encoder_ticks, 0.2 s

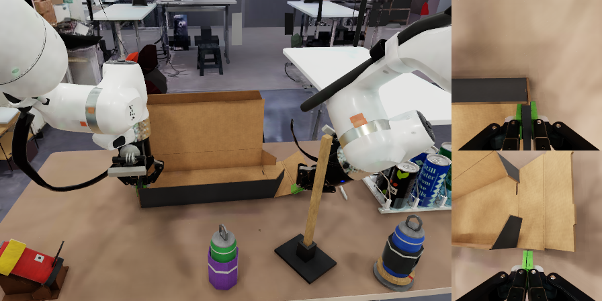R joints -2 1 26 -142 100 162 -64, 506 -187 41, 44 53 -73, 3 -82 -58, 0. L joints -39 15 20 -120 -6 132 163, 545 221 29, -1 0 -100, -4 100 0, 10. Camera -149 53 564, 85 -7 -52, -8 -100 0
2022,2059,2345,430,3188,3886,1319,0,1610,2213,2278,687,1977,3545,3903,10

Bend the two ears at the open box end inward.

2001,2020,2324,377,3205,3818,1288,0,1610,2213,2278,687,1977,3545,3904,0
